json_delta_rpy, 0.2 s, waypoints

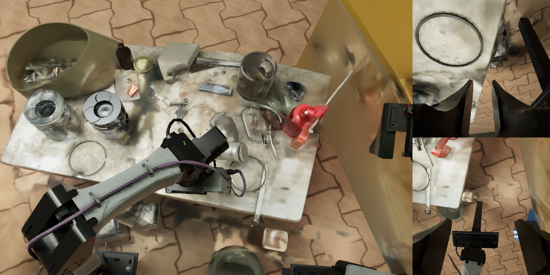R 274 -344 305, 44 3 -90, 2 -100 -3, 87. L 218 119 89, -1 1 -100, -100 0 1, 24. Camera 45 36 888, 36 1 -93, 7 -100 2

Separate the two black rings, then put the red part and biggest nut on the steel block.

{"done": true}
